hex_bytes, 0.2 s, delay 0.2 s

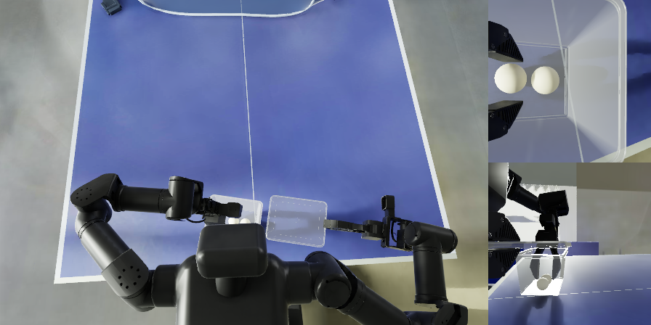R 267 1105 141, -99 6 15, 6 100 -1, 9. L -60 1246 167, 37 93 -5, -14 0 -99, 52. Camera 1277, -1 95 31, 100 1 0

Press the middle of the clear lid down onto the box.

800800800800800800FFF8178057A8800800800849
